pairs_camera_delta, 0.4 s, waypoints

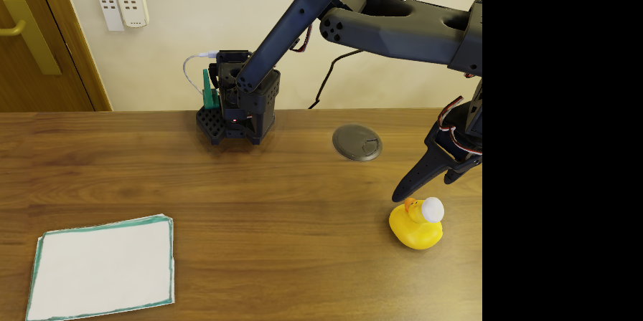R 211 23 370, 3 66 75, 91 -33 26, 69. Camera 385, 2 -60 -80

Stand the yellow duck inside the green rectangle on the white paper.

position x=+9 y=+3 z=-5 rotation rx=-0.5 ry=+0.6 rz=-0.7 grip=+12
